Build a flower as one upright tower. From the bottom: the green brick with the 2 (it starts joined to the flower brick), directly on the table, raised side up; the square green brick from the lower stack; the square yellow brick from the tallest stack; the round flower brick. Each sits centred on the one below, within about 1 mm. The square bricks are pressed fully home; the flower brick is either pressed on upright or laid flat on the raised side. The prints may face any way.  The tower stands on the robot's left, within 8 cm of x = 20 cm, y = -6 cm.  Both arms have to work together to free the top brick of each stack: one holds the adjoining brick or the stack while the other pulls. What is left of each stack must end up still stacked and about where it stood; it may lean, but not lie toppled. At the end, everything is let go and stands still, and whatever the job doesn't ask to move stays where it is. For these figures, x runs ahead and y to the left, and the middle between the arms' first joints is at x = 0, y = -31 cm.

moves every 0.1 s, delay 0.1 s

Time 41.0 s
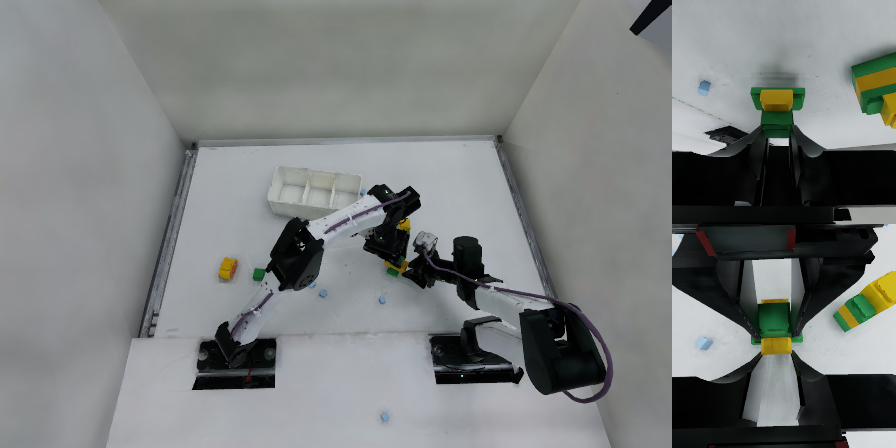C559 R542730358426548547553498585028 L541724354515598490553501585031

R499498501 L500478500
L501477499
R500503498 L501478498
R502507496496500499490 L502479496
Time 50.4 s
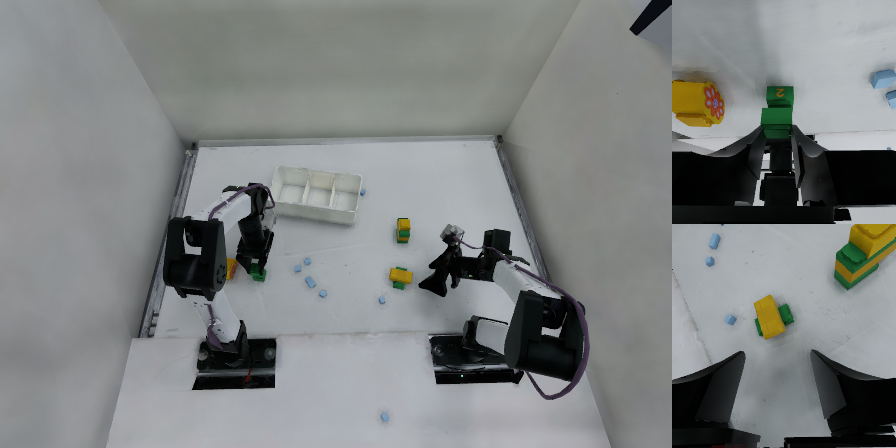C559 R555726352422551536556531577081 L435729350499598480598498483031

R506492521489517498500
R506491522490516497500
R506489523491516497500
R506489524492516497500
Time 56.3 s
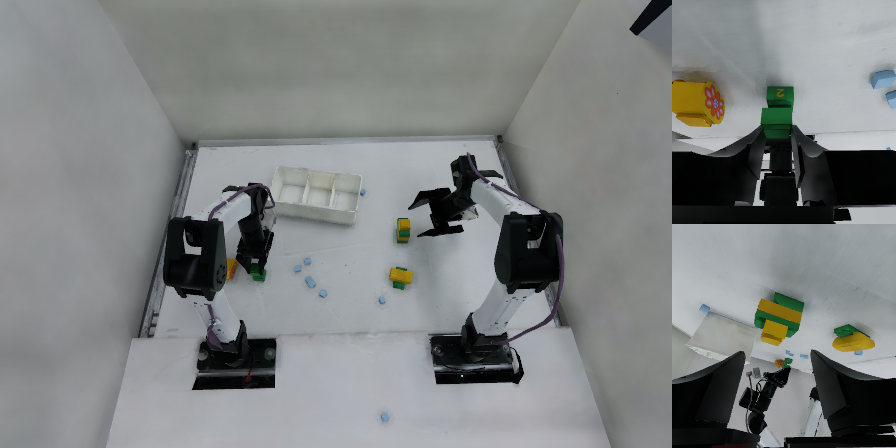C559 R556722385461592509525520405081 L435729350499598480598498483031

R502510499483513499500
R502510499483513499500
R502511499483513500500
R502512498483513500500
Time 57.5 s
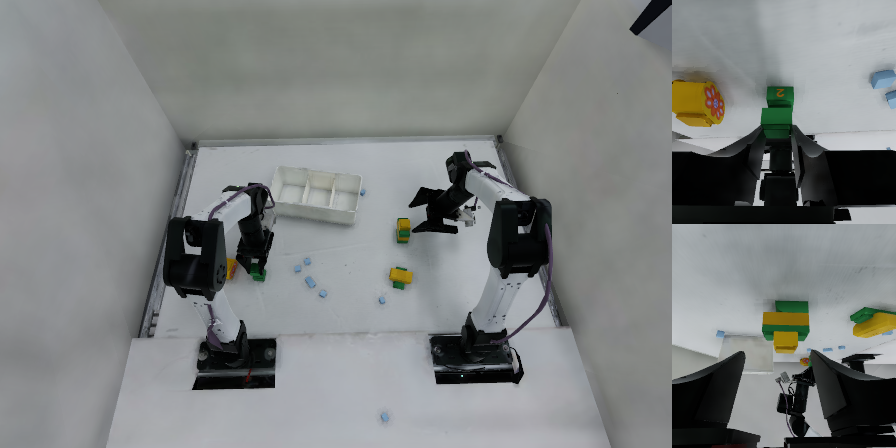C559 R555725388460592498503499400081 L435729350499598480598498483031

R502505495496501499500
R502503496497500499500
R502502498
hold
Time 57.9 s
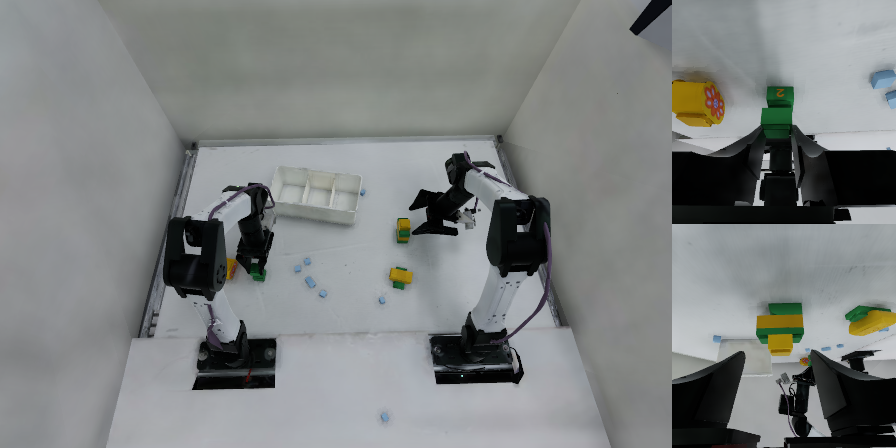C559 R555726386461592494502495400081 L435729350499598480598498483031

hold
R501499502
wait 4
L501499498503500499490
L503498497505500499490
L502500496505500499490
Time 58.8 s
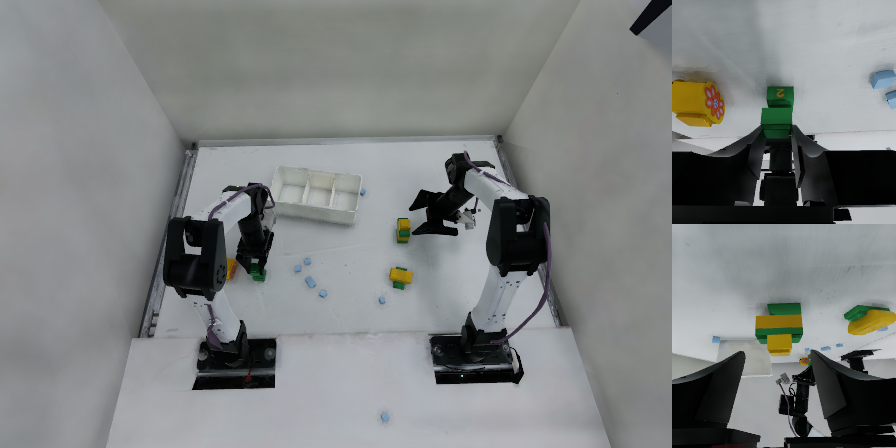C559 R555726386461592494502494400081 L435729350499598481598498483031

L502505494
L501508492
L501509492
L501508492
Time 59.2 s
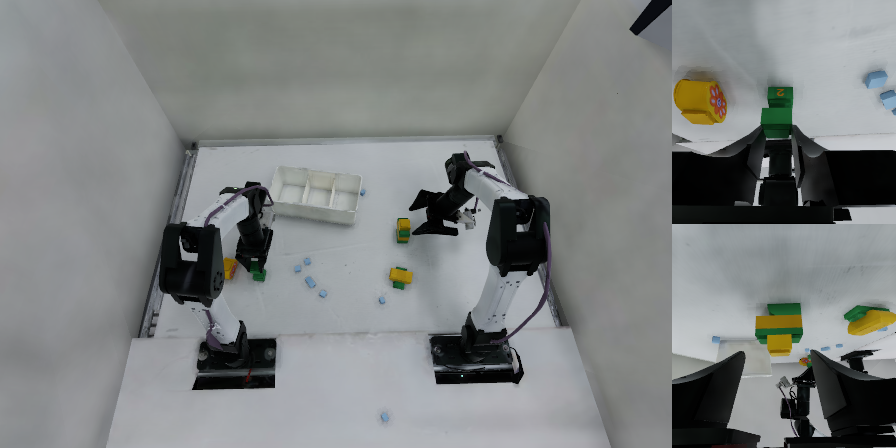C559 R555726386461592494502494400081 L436728351499599486599498483031

L501507492
L501507491497501500490
L501506492
L501504495
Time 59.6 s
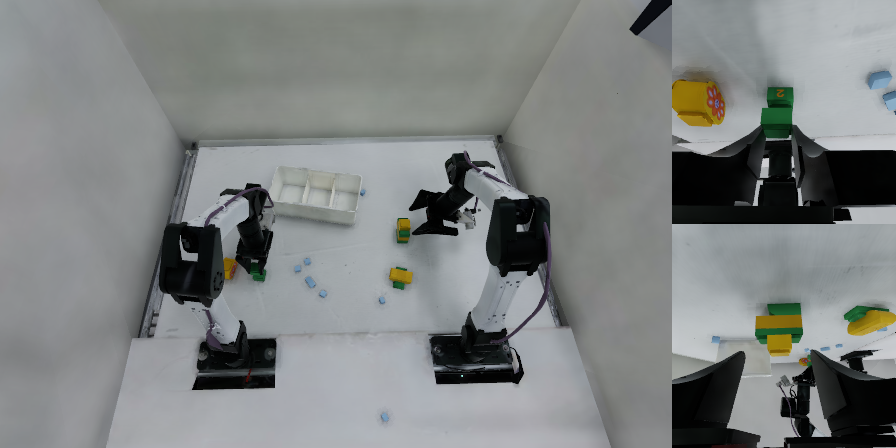C559 R555726386461592494502494400081 L435730349499599485599498483031

L501502498
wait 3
L502502499
L504504498
L504504499
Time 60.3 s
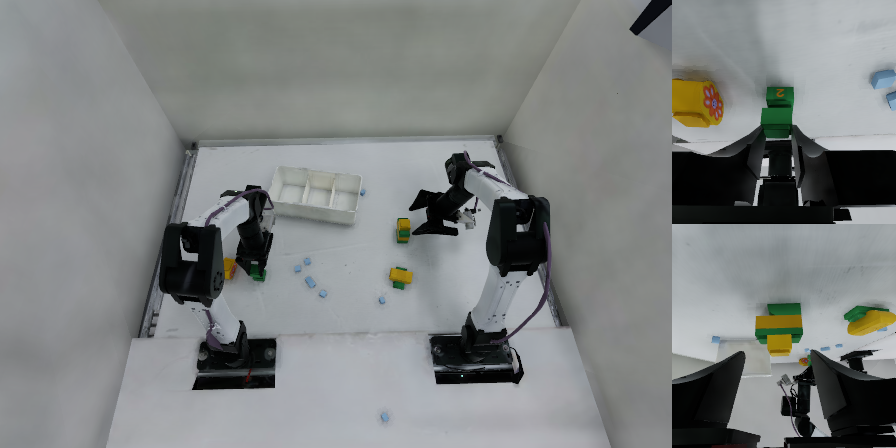C559 R555726386461592494502494400081 L435730349499599485599498483031

L504503499
L502502500
L502501500
L502501499
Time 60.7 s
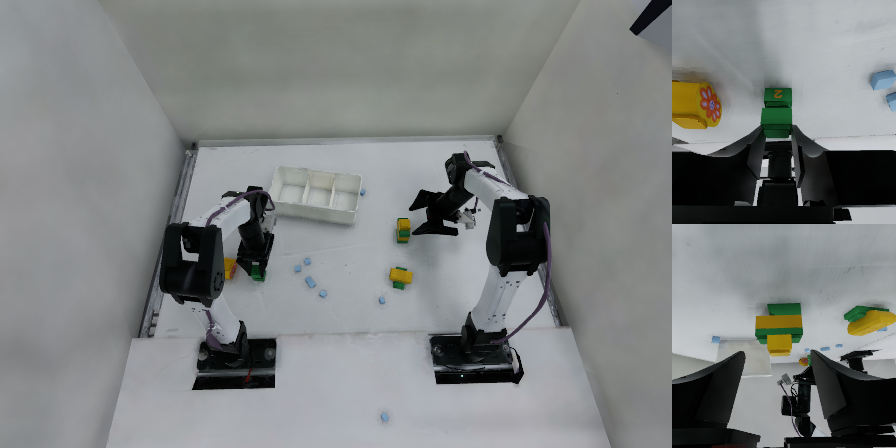C559 R555726386461592494502495400081 L436730349499599485598498483031

L502501499
L502501499
hold
hold
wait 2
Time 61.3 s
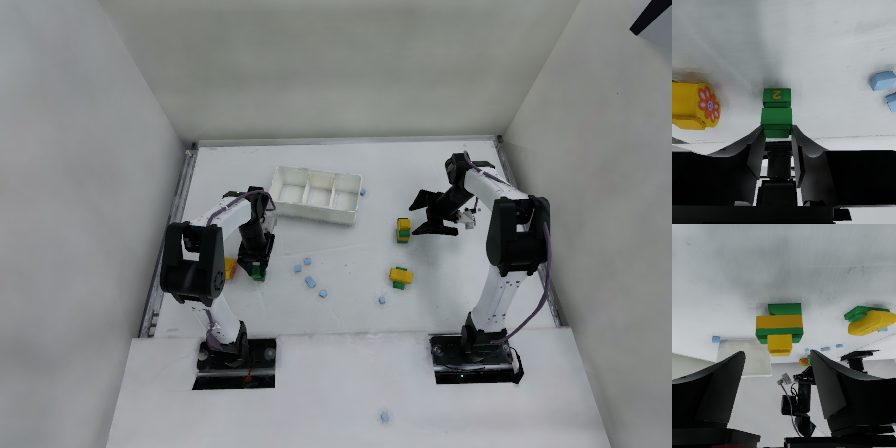C559 R555726386461592494502495400081 L436731349499599484599498483031

hold
L500501500
L500503500
L500503500
L500504500
L500504500
L500504501
L500505501
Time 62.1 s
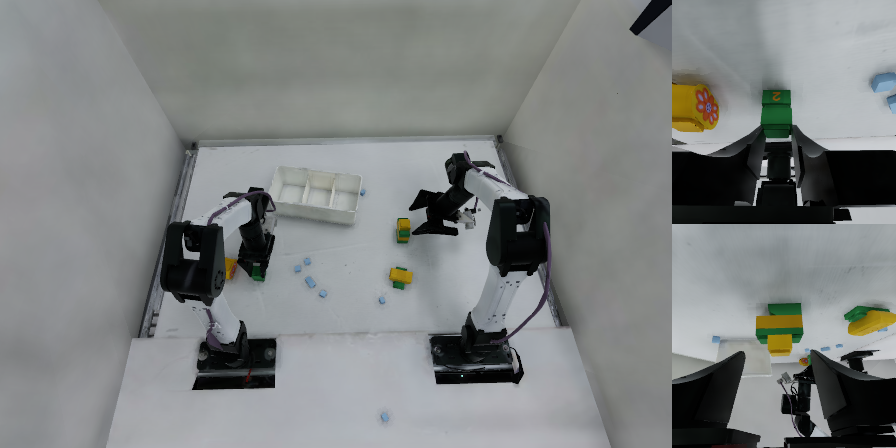C559 R555726386461592494502495400081 L436731349499599484599498483031

L500506501
L500507501
L500509501
L500509501
L500509501
L500509501
L500509501
L500509500
L500509501
L500509501
L500509501
L500509501
L500509501
L500509501
L500509501
L500509501
L500503501
L500497501
L500494501
L500491501
L500490502
L499489504
L499492504
L500495504
L500495505
L500495506
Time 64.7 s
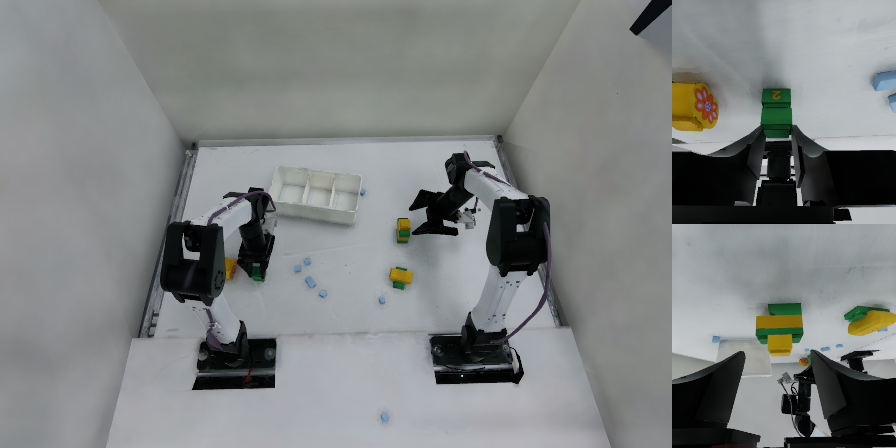C559 R555726386461592494502495400081 L436731348499599483599498483031

L500495505
L500495506
L500495505
L500495506
L500495505
L500495505
L500496504
L499497501
L499498500
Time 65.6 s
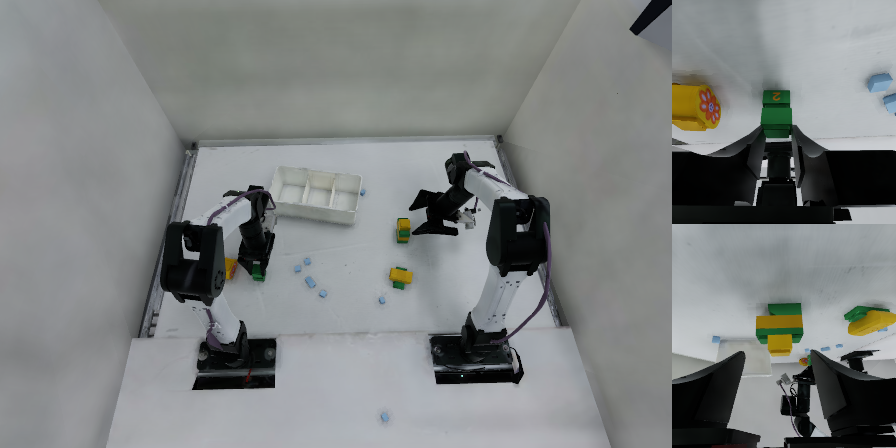C559 R555726386461592494502495400081 L436731350499599485599498483031

L499499499
hold
hold
hold
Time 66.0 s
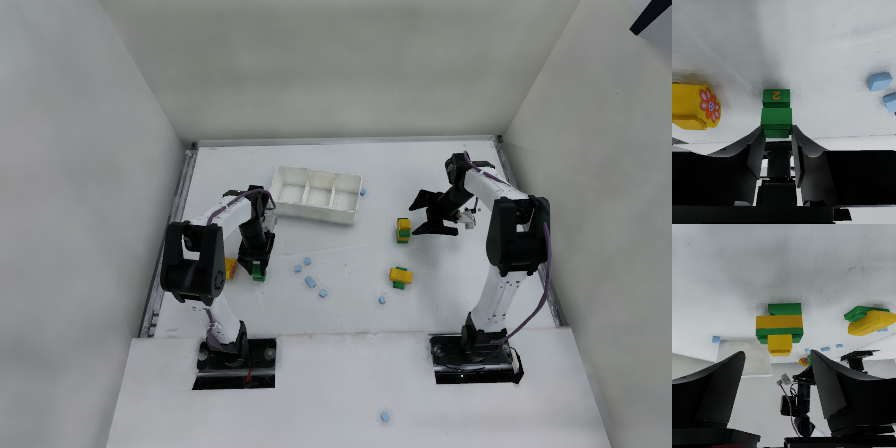C559 R555726386461592494502495400081 L436730349499599484599498483031

hold
L499500499
L498501498
L498501498
L499501498
L499501498
L499501498
L499501498
L499502498
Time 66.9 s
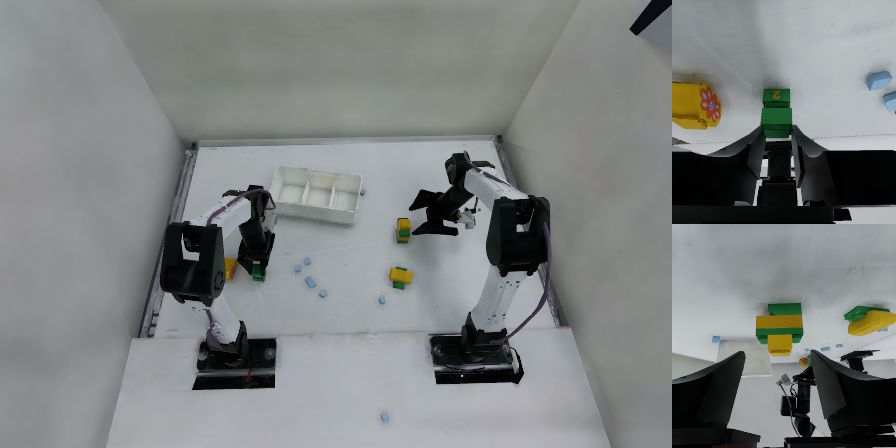C559 R555726386461592494502495400081 L436730350499599485598498483031

L499503498
L499503497
L499502497
L499501498
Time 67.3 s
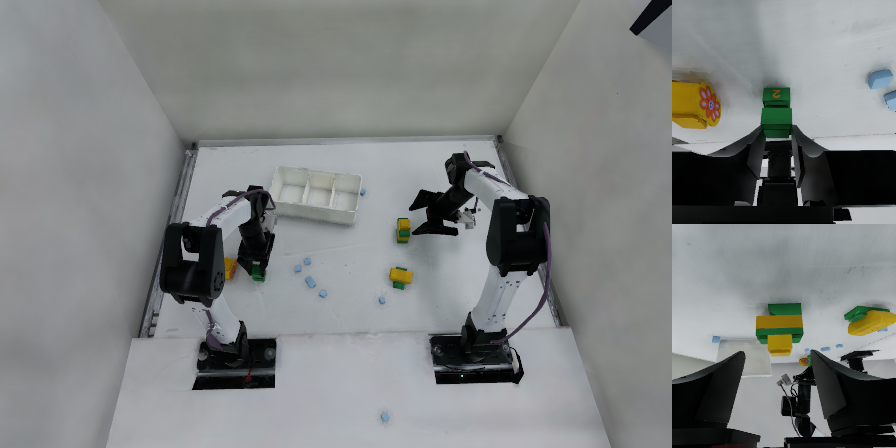C559 R555726386461592494502495400081 L436730349499599485598498482031

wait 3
L499502500
L499503500
L500504500
L500504501
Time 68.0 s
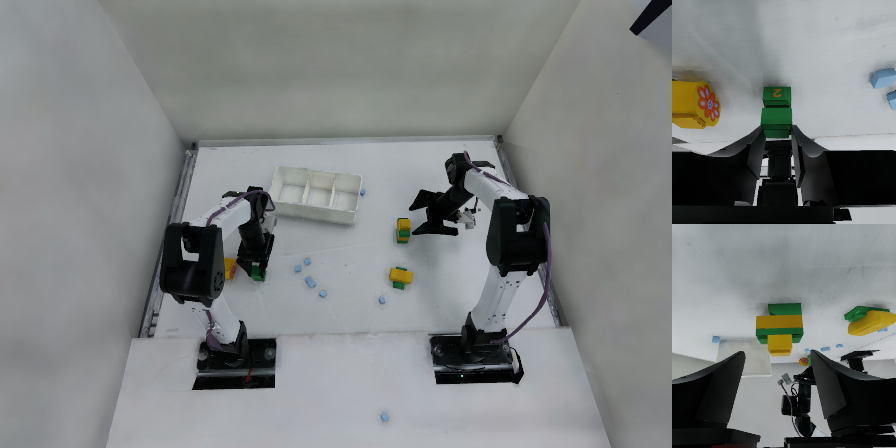C559 R555726386461592494502495400081 L436730348499599484598498483031

L500505502
L500505502
L500506503
L500507502
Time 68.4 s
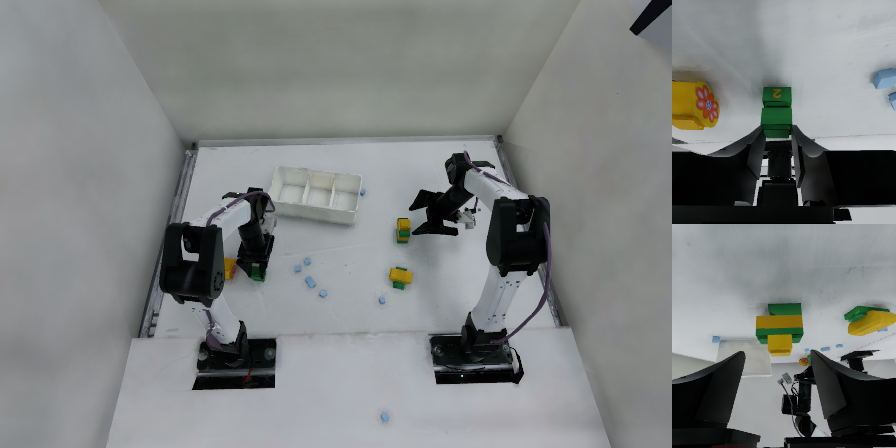C559 R555726386461592494502495400081 L436731348499599484598498483031

L501507503
L501508503
L501508502
L501508502
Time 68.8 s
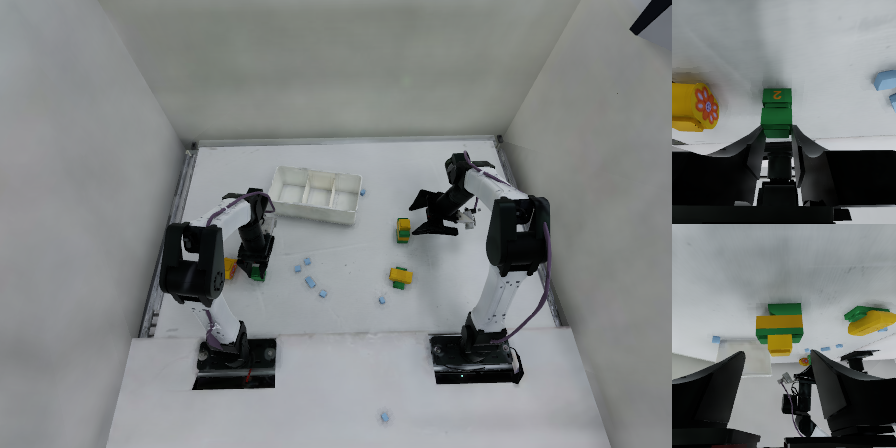C559 R555726386461592494502495400081 L436732348499599484598498483031

L500508502
L501508502
L501508502
L501507502
L500507502
L501507502
L501507502
L501507502
L501507502
L500507502
L500507502
L500502502
L500497501
L500494501
L500491501
L500489501
L500486502
L501486504
L503486506
L503487507
L503487507
L502489505
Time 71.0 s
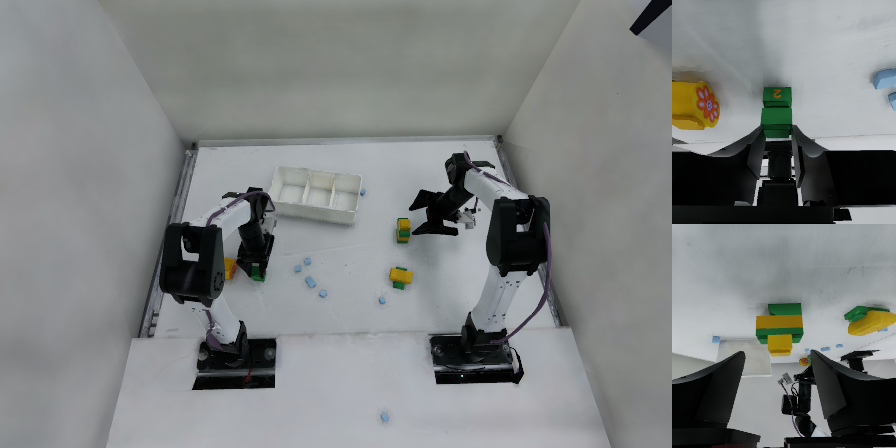C559 R555726386461592494502495400081 L436731348499599484598498483031

L502489505
L502489505
L502489505
L502491504
L502494501
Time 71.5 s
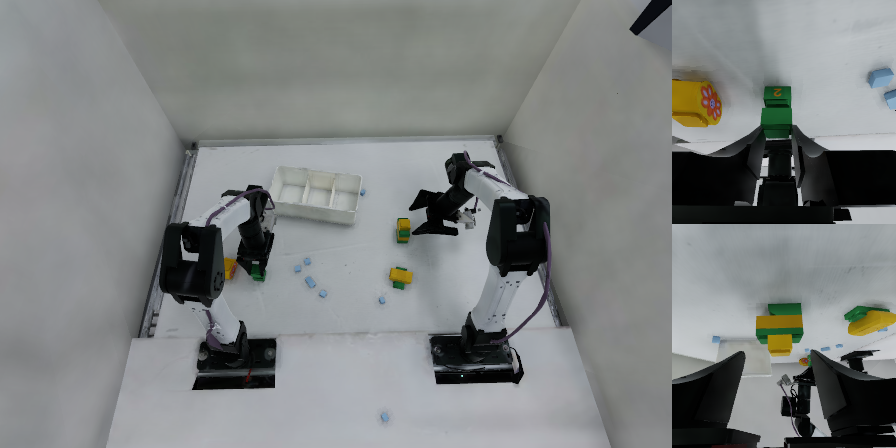C559 R555726386461592494502495400081 L436729350499599485598498483031

L501497499
L501498499
hold
hold
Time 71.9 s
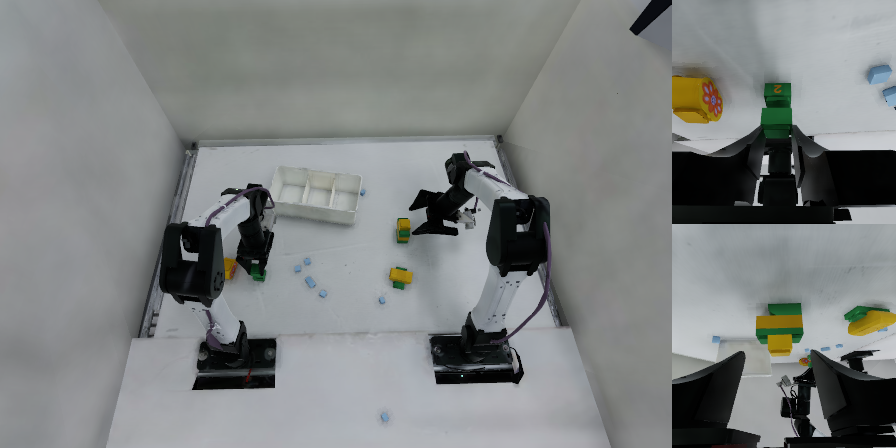C559 R555726386461592494502495400081 L436728349499599484598498483031

hold
L501499502
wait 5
L500503499
L500505498
L500507498
L499509496
L499509496
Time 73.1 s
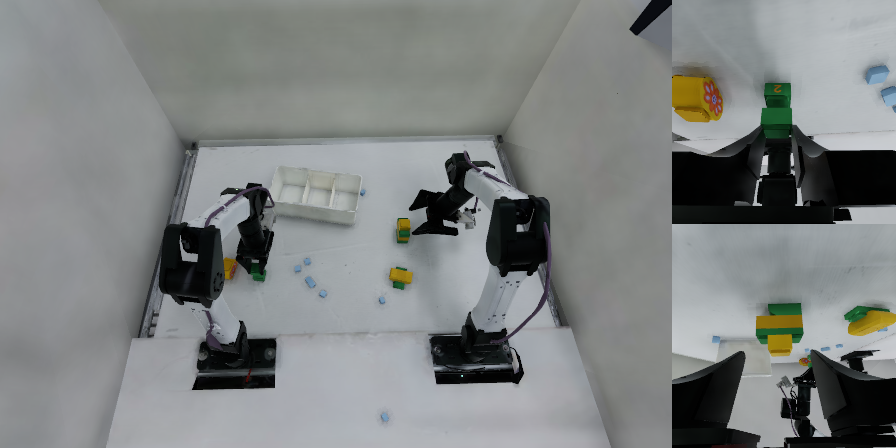C559 R555726386461592494502495400081 L436728350499599485599498483031

L499509495
L499509494
L499508493
L499508493
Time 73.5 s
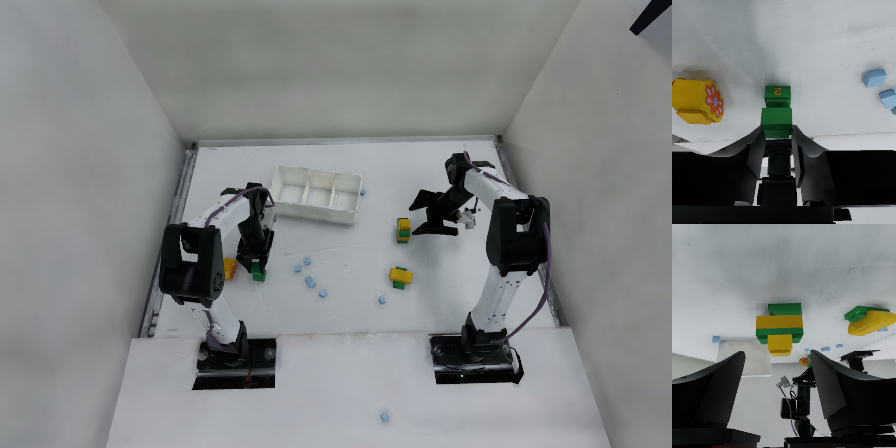C559 R555726386461592494502495400081 L436728350500599486599498483031

L499507494
L500504497
L500502499
hold
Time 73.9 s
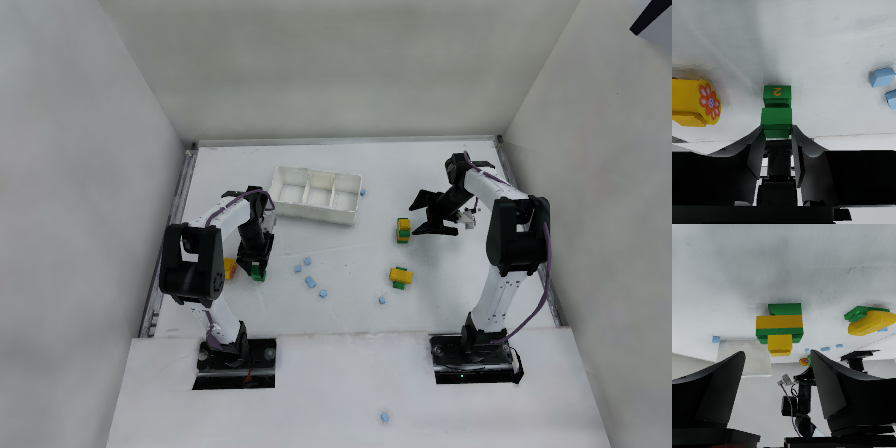C559 R555726386461592494502495400081 L436730349499599484599498483031

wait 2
L500502499
L500504500
L500503500
L500503500
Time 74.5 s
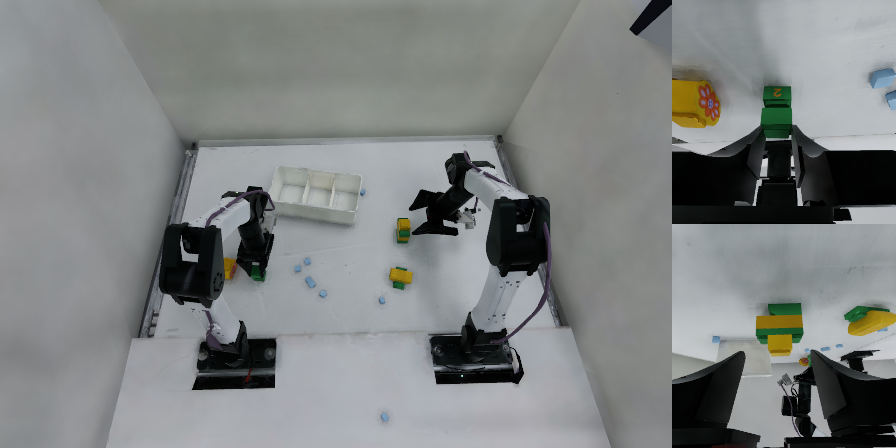C559 R555726386461592494502495400081 L436730349499599485599498483031

L500502500
L500502500
L500502499
hold
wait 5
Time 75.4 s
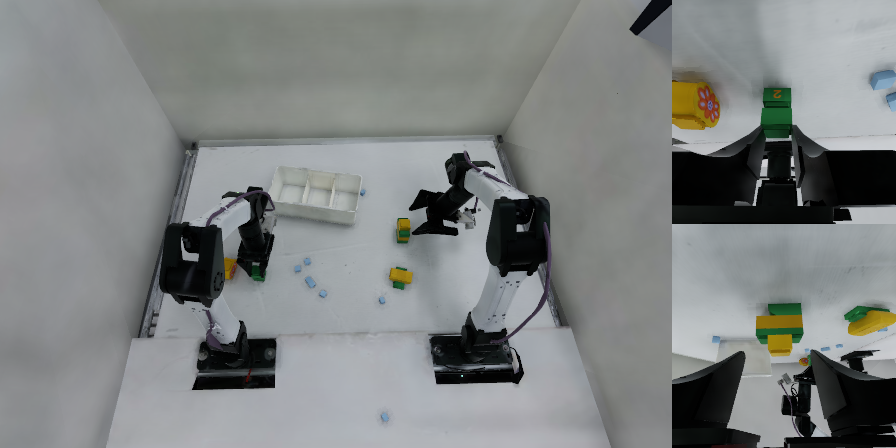C559 R555726386461592494502495400081 L436731349499599484599498483031

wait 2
L500501500
L500503500
L500503500
L500504501
L500503501
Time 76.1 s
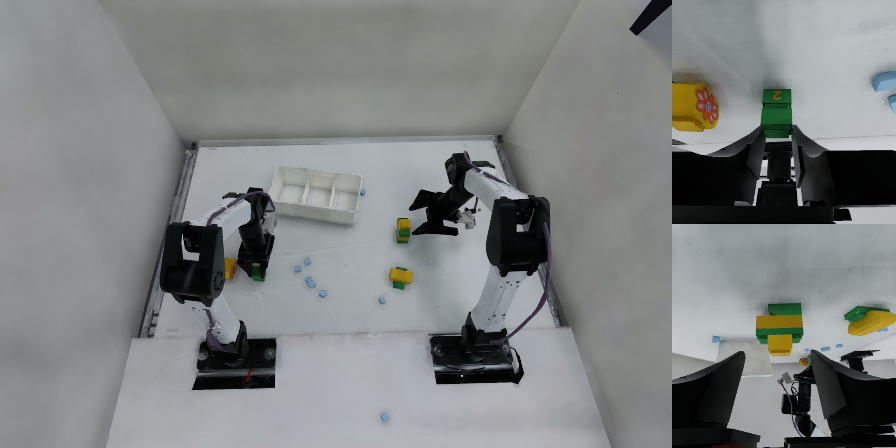C559 R555726386461592494502495400081 L436731348499599484599498483031

L500504501
L500505501
L500506501
L500508501
L500509501
L500509501
L500509501
L500509501
L500509501
L500509501
L500509501
L500509501
L500509501
L500509501
L500509501
L500509501
L500509501
L500509501
L500503501
L500497501
L500494501
L500491501
L500490503
L501490505
L501493505
L501495506
L501496506
L501495506
L501495506
L501495506
L500495506
L501495506
L500495506
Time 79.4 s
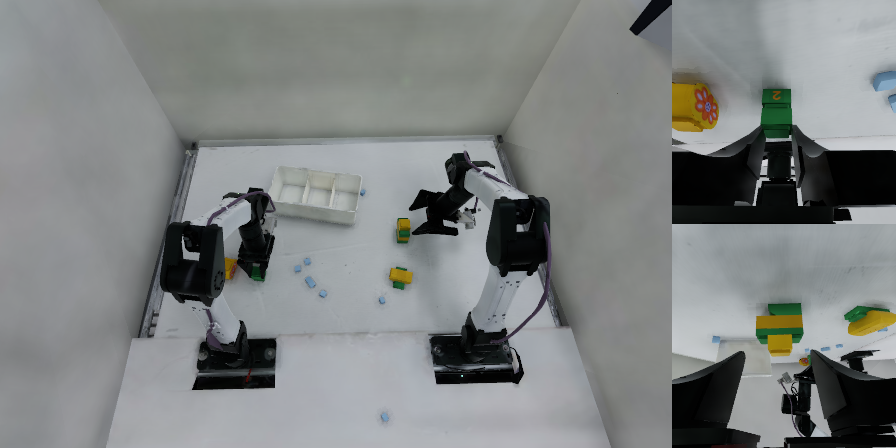C559 R555726386461592494502495400081 L436731348499599484599498483031

L500496505
L500497501
L500499498
L499499498
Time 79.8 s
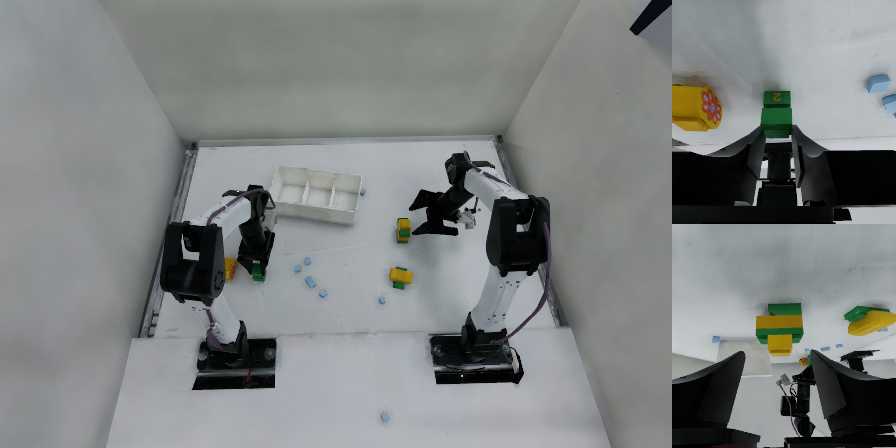C559 R555726386461592494502495400081 L436731350500599485599498483031

hold
hold
hold
hold
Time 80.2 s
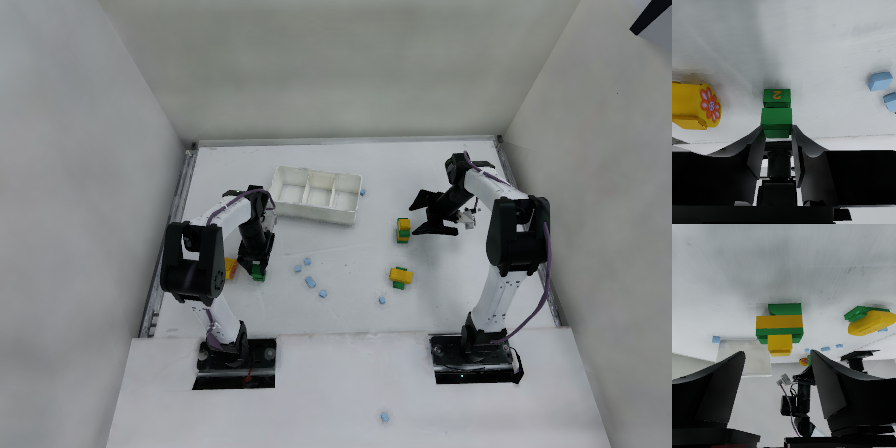C559 R555726386461592494502495400081 L436730349499599484599498483031

hold
L500501500
L500502498
L500502498
L500502498
L500502498
L500502498
L500502498
L500502497
L499501497
L499501497
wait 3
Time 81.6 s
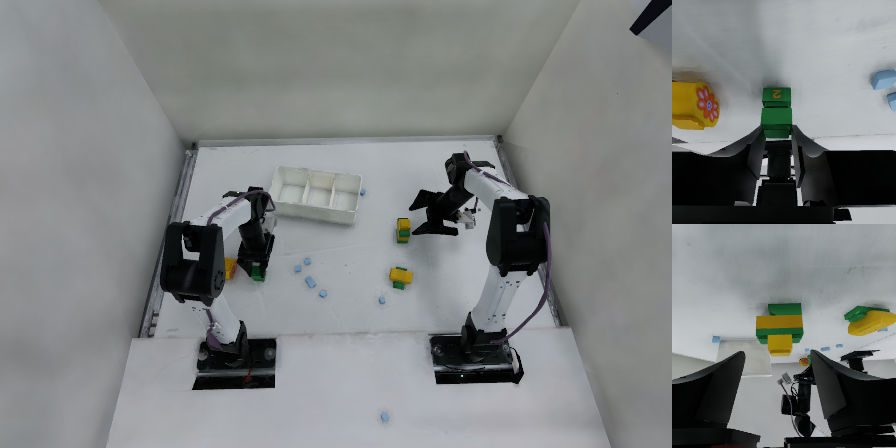C559 R555726386461592494502495400081 L436731348499599483599498483031

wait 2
L500497502
L501496503
L501498503
L501500503
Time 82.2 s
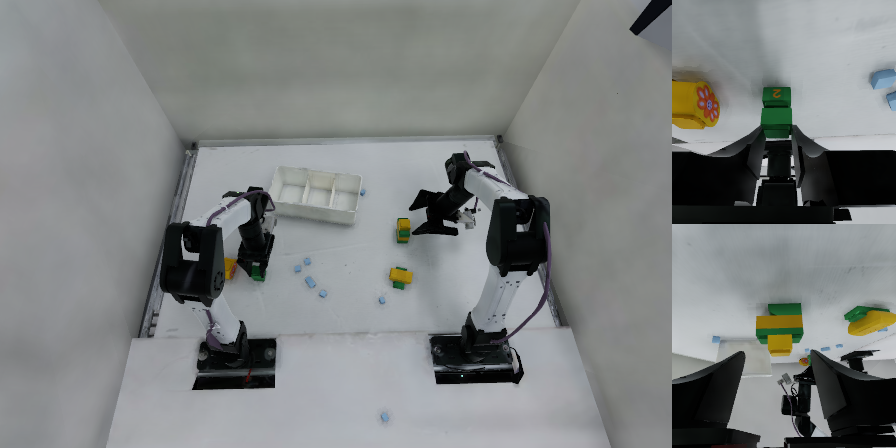C559 R555726386461592494502495400081 L436731348499599484599498483031

L500500503
L500500503
L500500503
L500500502
L501500503
L501500503
L501500502
L500500503
L500500502
L500500503
L500500502
L500500502
L500500502
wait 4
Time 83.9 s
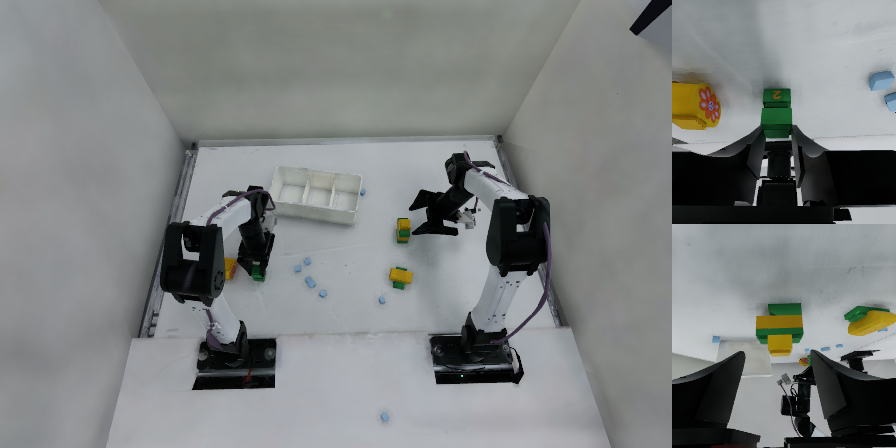C559 R555726386461592494502495400081 L436731349499599484599498483031

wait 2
L500502500
L500503499
L500504500
L500504499
L500505499
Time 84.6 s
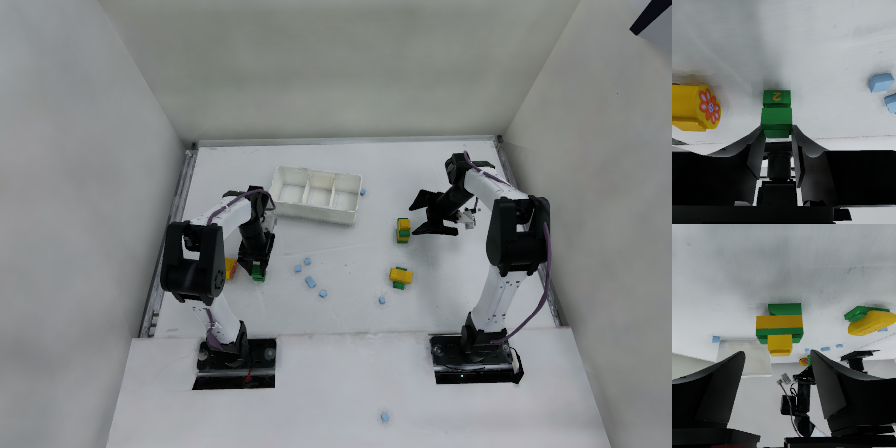C559 R555726386461592494502495400081 L436731349499599484599498483031

L500505498
L500506497
L500506496
L499507496
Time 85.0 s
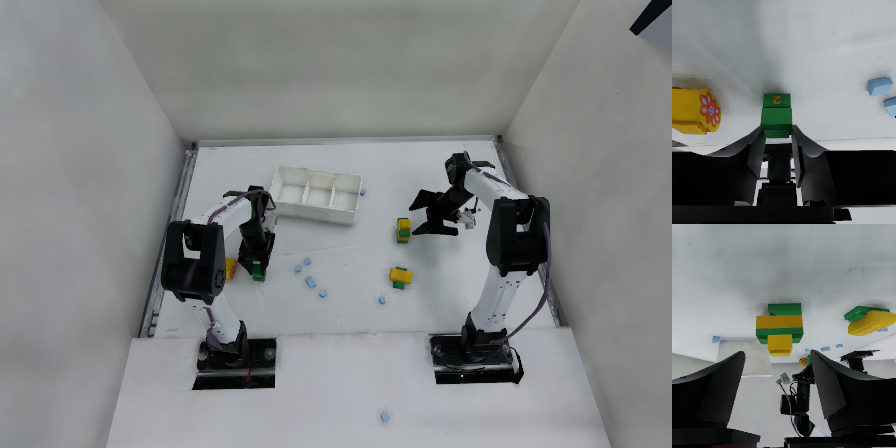C559 R555726386461592494502495400081 L436732350499599485599498483031

L499509496
L499509496
L500509496
L500509496
L500509496
L499509496
L499509496
L499508496
L500508496
L500508496
L500508496
L499508496
L499508496
L499508496
L500503497
L500498499
L500494499
L499491499
L500489499
L500486498
L500487498
L500488496
L499489495
L499489495
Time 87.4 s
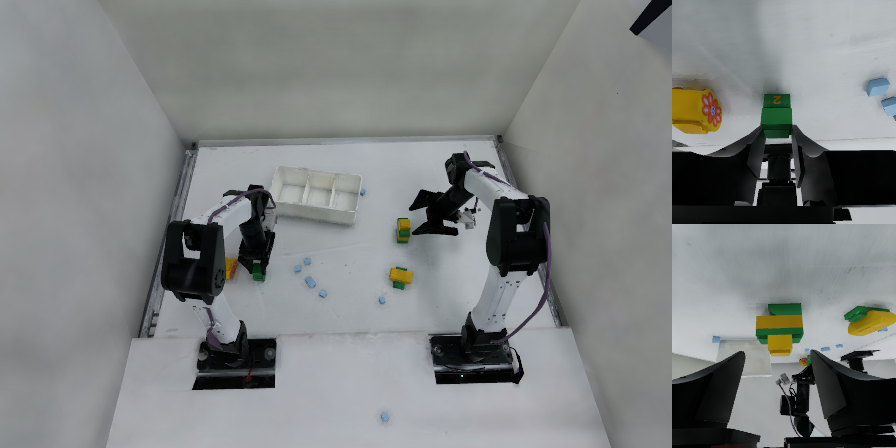C559 R555726386461592494502495400081 L436731351500599486599498483031

L499489495
L499489495
L500489495
L500489497
L500491499
L500493502
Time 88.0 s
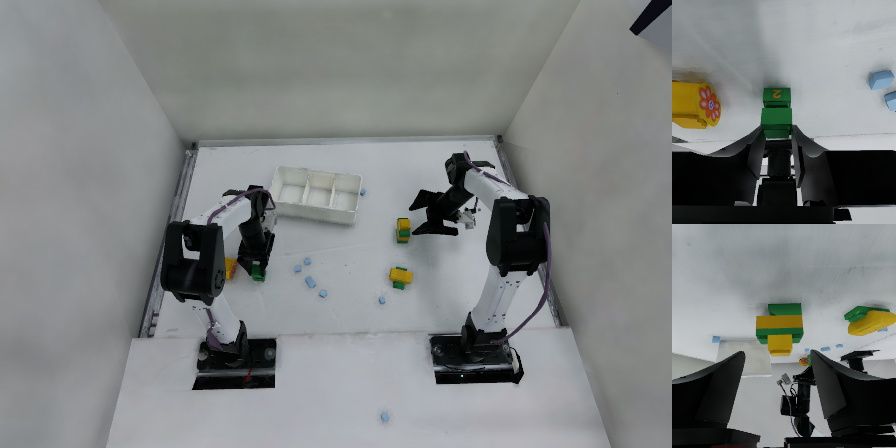C559 R555726386461592494502495400081 L436730349499599483599498483031

L500497501
hold
hold
hold
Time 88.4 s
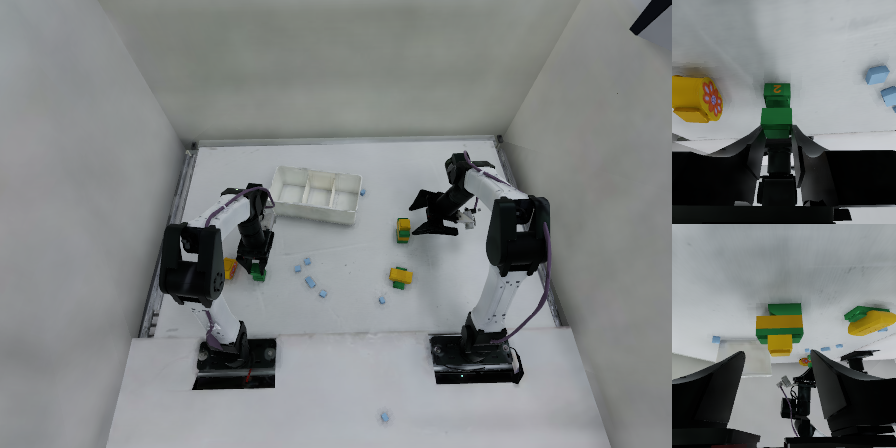C559 R555726386461592494502495400081 L436728349499599485599498483031

L500503500500501501490
L499504499
L499507499
L499509499
L499509499
L499508498
L499508498
L499508497
L499508497
L499508497
L499508497
L499507497
L499504498
L499503499
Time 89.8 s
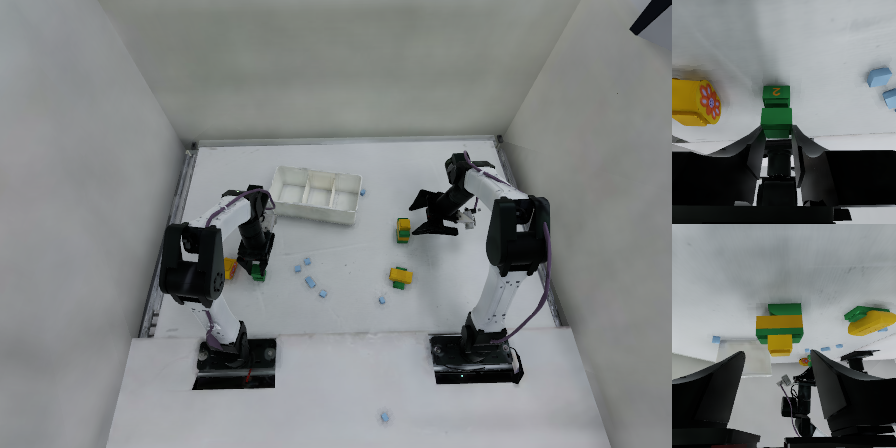C559 R555726386461592494502495400081 L436730349499599485598498483031

L499502499
hold
hold
hold
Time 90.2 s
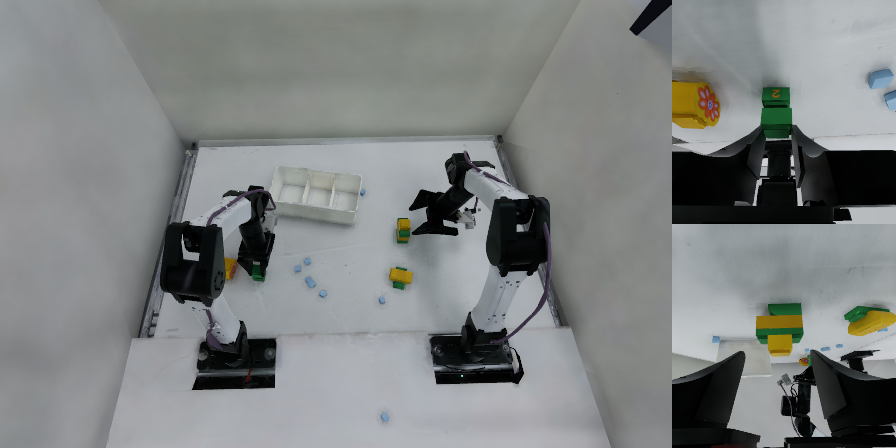C559 R555726386461592494502495400081 L436730349499599484598498483031

hold
hold
L499501499
L498502500
L498502500
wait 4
L500501500
L500502500
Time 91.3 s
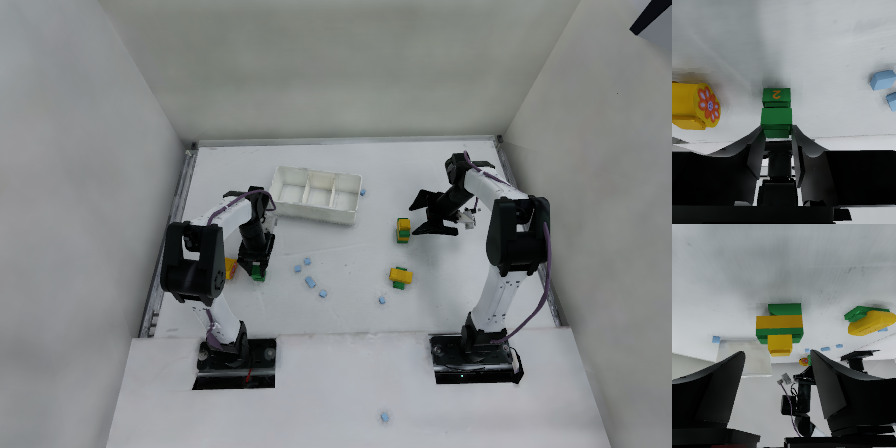C559 R555726386461592494502495400081 L436731349499599484598498482031

L500503500
L500504500
L500503500
L500503501
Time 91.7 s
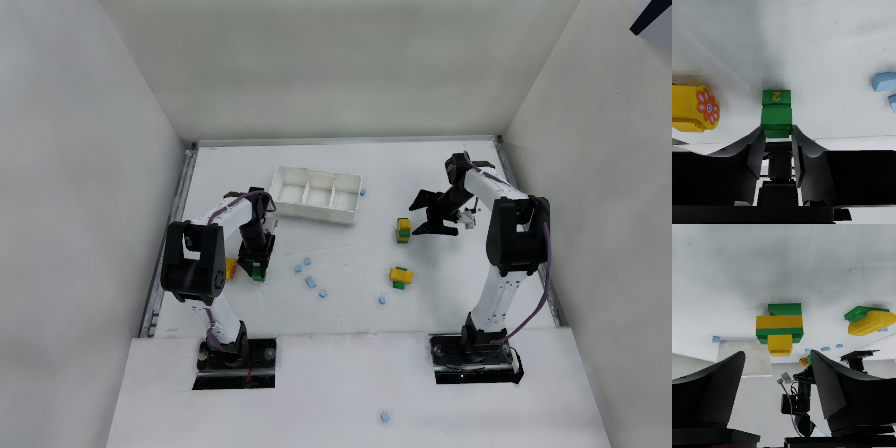C559 R555726386461592494502495400081 L436732349499599484598498482031

L500504501
L500506501
L500507501
L500509501
L500508501
L500508501
L500508501
L500508501
L500508501
L500508501
L500508501
L500508500
L500508501
L500508501
L500508501
L500508501
L500508500
L500503501
L500498501
L500495501
L500492501
L500491502
L500490503
L500493504
L500495504
L500495504
L500495504
L500495504
L500495504
L500495505
L500495504
L500496503
L500498501
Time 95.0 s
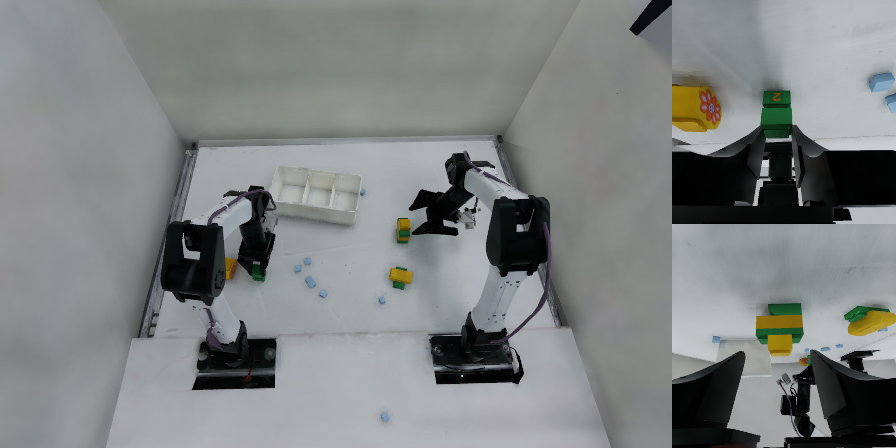C559 R555726386461592494502495400081 L436731350499599485598498482031

hold
hold
hold
hold
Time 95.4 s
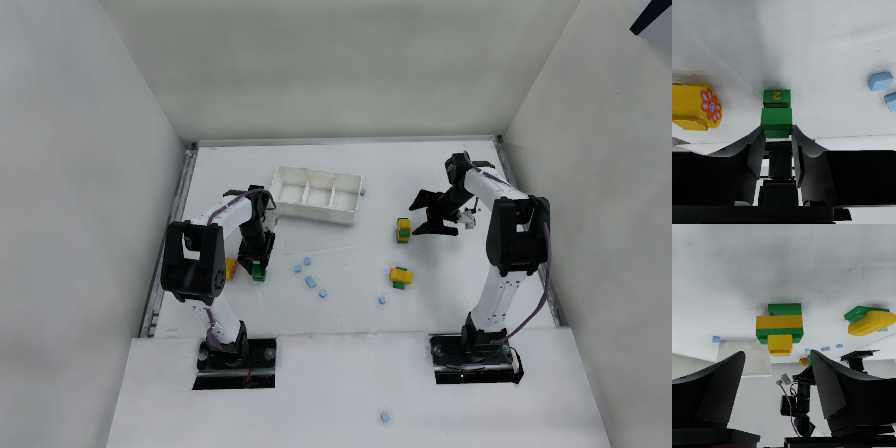C559 R555726386461592494502495400081 L436730350499599484598498482031

hold
L500501499
L500501498
L500501498
L500501498
L500501498
L500501498
L500501498
L500501498
L500501498
L500501498
L499501497
L499501498
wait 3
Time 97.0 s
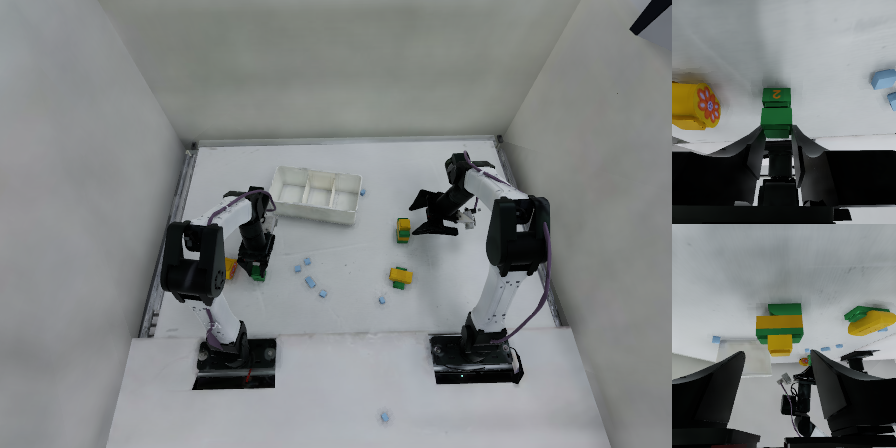C559 R555726386461592494502495400081 L436731349499599484598498482031

L500498501
L500496501
L500498501
L500501501
L500501502
L500501502
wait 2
L500502501
L500503501
L500504501
L500505501
L500506500
L500507500
L500507501
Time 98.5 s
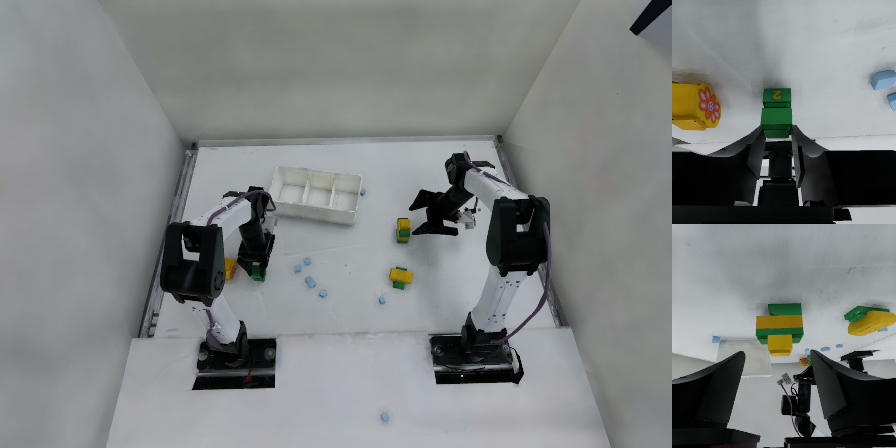C559 R555726386461592494502495400081 L436731349499599484598498482031

L500507501
L501508501
L500509500
L500508501
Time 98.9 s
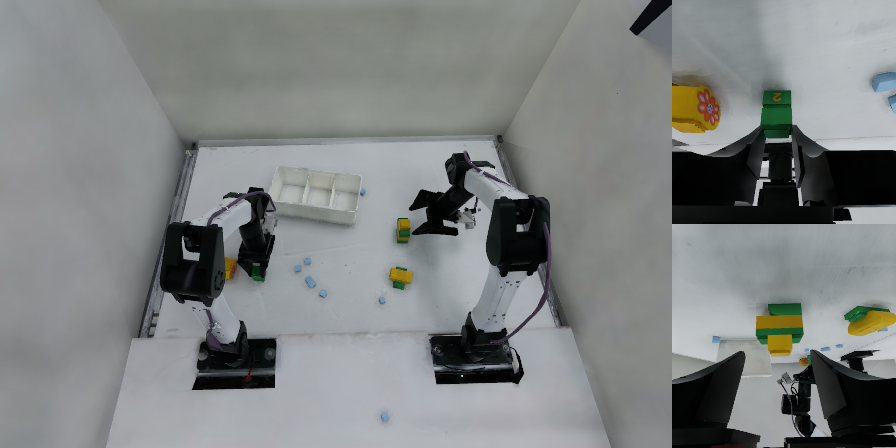C559 R555726386461592494502495400081 L436732349499599485598498482031

L500508501
L500508501
L500508501
L500508501
L501508501
L500508501
L500508500
L501507500
L500507500
L500507500
L500507500
L500507500
L500509500
L500511500
L500512500
L500514500
L500514500
L500514500
L500514500
L500510500
L500510500
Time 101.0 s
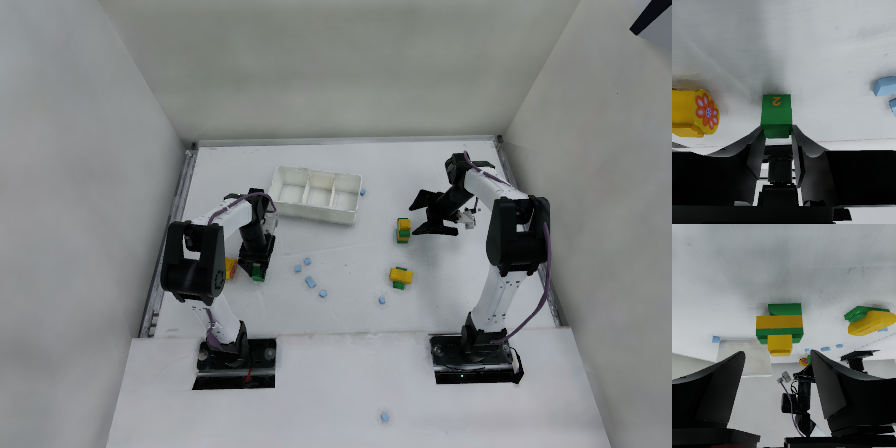C559 R555726386461592494502495400081 L436733349499599485598498482031

L500510500
L500510500
L500510500
L500510500
L500510500
L500510500
L500510500
L500510500
R495508500 L500506501498500500517
R491515499500499500500 L500501501498500500517
R489521499 L500502501498500500517
R487525498 L500498501
R487524500 L501484502
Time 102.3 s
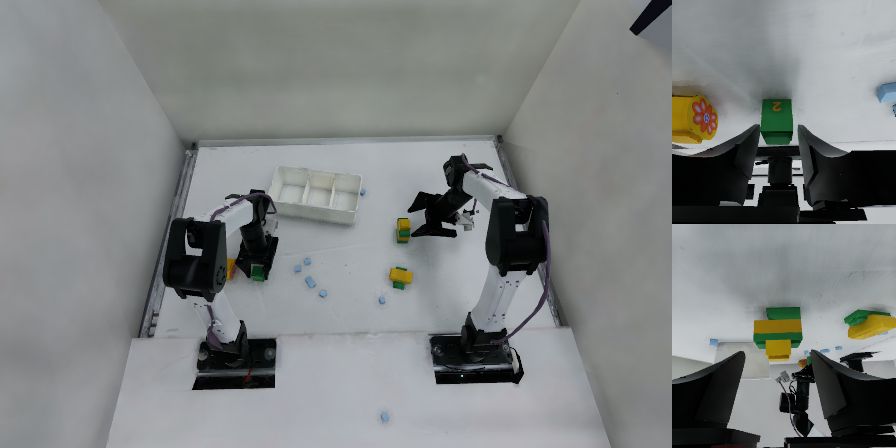C559 R554729385461592494503494400081 L436735349499598483598498482047

R489522502 L501473502
R492515503 L508460504
R494510502 L515449508502501499500
R496507501 L516452506
